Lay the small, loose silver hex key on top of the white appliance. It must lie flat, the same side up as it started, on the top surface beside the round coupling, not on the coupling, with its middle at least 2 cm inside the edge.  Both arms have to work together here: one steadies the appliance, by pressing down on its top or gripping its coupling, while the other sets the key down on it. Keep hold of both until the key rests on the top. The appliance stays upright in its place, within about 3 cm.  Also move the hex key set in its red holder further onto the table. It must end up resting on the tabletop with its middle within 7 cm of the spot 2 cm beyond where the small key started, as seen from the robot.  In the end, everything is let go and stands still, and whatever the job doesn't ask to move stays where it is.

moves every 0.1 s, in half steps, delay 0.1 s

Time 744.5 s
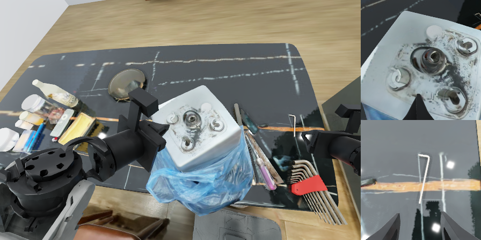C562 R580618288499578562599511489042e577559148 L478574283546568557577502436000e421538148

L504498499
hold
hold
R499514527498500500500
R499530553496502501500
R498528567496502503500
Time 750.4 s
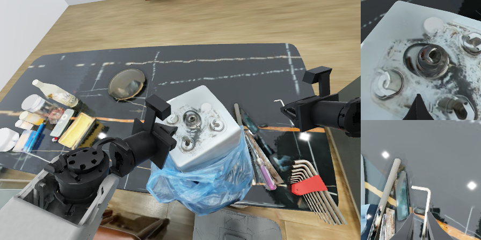C562 R558600305469575559593513534013e609557171 L481583285547568556577500436000e422540151

R439430513509462503500 L499504504
R435432511508462501500 L499504504
R436430515508464501500e550466578 L500506502
R428428519509464503500e545464585 L500506502
R426430517509462505500 L500506502
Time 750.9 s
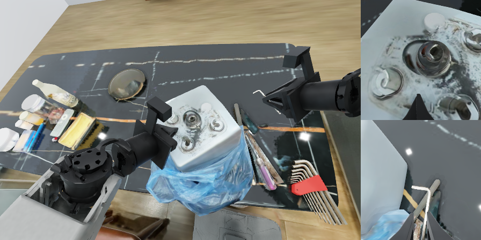C562 R538585305447571546574513565013e620551187 L481585285547568556577500436000e422540152

R426432519509462505500 L500506502
R425446515506464501500 L500506502
R423456511506464499500 L498506502e492496503
R418462508503464495500e493456597 L499504504e492496503
R414466505500464490500e482450605 L498504502
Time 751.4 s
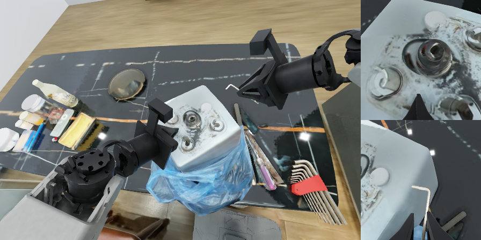C562 R519577306435571528550512586013e622542207 L482586286547568557577501436000e422540152

R411474503500462486500e470448607
R405478504500460486500e456446607
R401484501500460486500e443444605 L498504500
R400488499498460486500e434442599
R415486501498468488500
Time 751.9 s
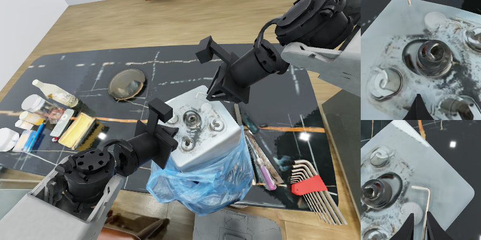C562 R499578303439579503522513597013e614532228 L482586286547567557577501436000e421540152

R430482504501474492500
R458482503502486498500
R484490503
hold
R504502497
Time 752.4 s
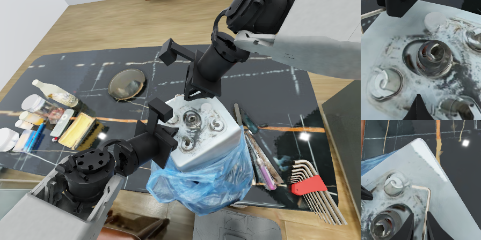C562 R490575305442581497511512599013e605525238 L482586286547567557577501436000e421540152

R501500496
R499498496
R497498496
R497498496
hold
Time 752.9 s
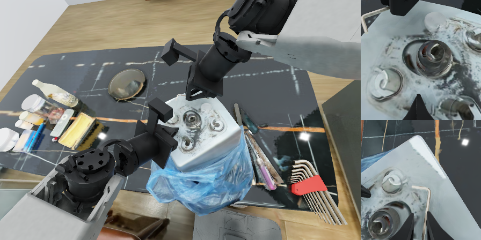C562 R490575305442581497512512599013e606525238 L482586286547567557577501436000e421540152

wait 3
R484516501
R472528503
R466530502
R464524494
R477512498
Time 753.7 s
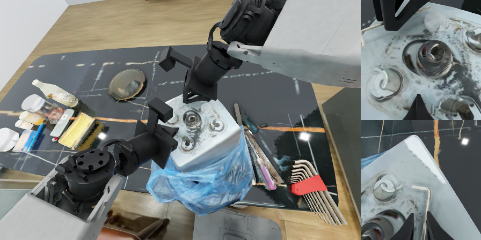C562 R486580305442581497511512599013e602527238 L482586286547567557577501436000e421540152

R488512502
R494516503
R501518504
R498514502e501494506
R498510500e501492506
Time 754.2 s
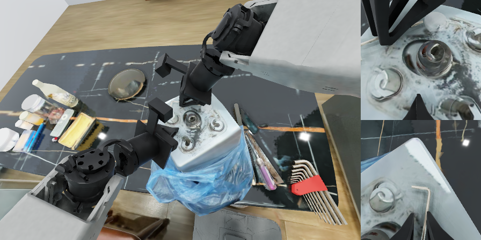C562 R484584305442581497512512599013e599527238 L482586286547567557577501436000e421540152

R500504502
R501500506
R499502506
R499502506
R501502506
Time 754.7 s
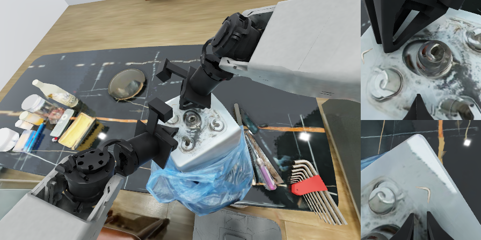C562 R484585304442581496511513599013e599527238 L482586286547567557577501436000e421540152

R501504506
R499504506
R499506506
R499506506
R501506506e501492508
R501504506e503492508
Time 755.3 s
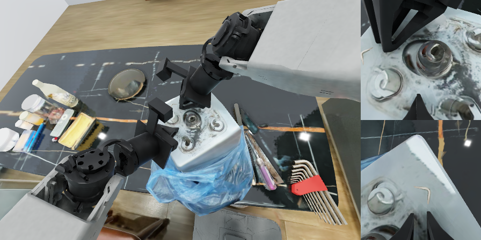C562 R484585304441581496511513599013e599527238 L482586286547567557577501436000e421540152

R501506506
R501504504
R503504504
R501504504
R501504504
R501502504
R503502504
R503502504
R500502502
R501502504
R503502504
R502502502502500500514
R502500502502500500509
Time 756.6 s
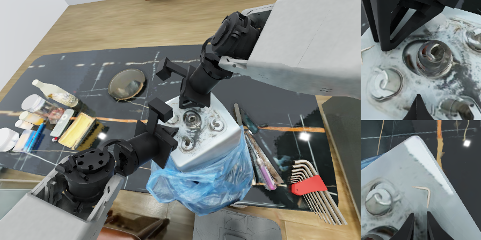C562 R484585305441581497511511599018e599526239 L482586286547567557577501436000e421540152

R500486498
R499470494498498502500
R511448492499502508500
R525432490500506512500
R567452488503518518500 L500486498
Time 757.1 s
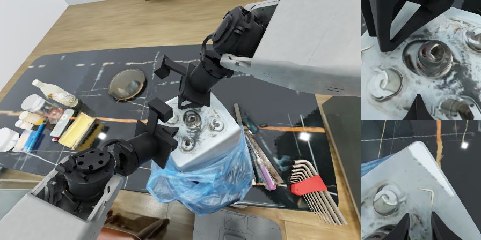C562 R485578304438579500512510599022e605528235 L482586286547567557577501436000e421539152

R598482481506528521500 L500470498
R621514459502532522500e622552383 L497450494
R628528445500532522500e621550367 L495432493
R625520439504532524500e613544358 L489430484
R623510436506532523500e606536350 L487440474
